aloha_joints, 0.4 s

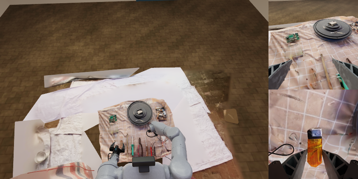R joints -35 -73 -37 -48 18 19 28, 378 -182 61, 11 -9 -99, 94 32 7, 27. L joints 133 -52 -67 -106 -27 -3 21, 238 196 196, 78 -12 -62, -15 -99 0, 83. Camera 58 39 1578, 49 -1 -87, -4 -100 -1
[2.329, -0.916, -1.169, -1.846, -0.465, -0.052, 0.370, 1.00, -0.616, -1.278, -0.651, -0.835, 0.316, 0.325, 0.487, 0.33]

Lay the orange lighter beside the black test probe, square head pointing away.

[2.329, -0.916, -1.169, -1.846, -0.465, -0.052, 0.370, 1.00, -0.806, -1.183, -0.181, -0.849, 0.796, 0.714, 0.143, 0.00]
